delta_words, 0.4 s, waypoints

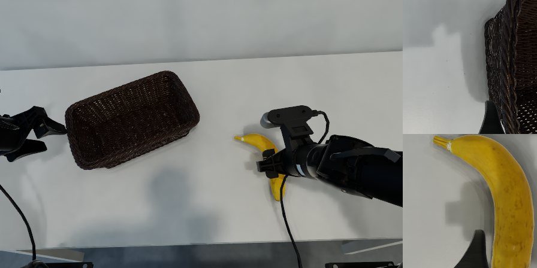R 153 493 230, -7 90 44, 99 0 16, 61. L -333 429 259, 28 87 41, 81 -44 38, 55. Camera 569, -4 86 52, 100 4 0

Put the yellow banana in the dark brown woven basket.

R left 3 down 56 away 27 cw 1 close 1 L right 0 close 1
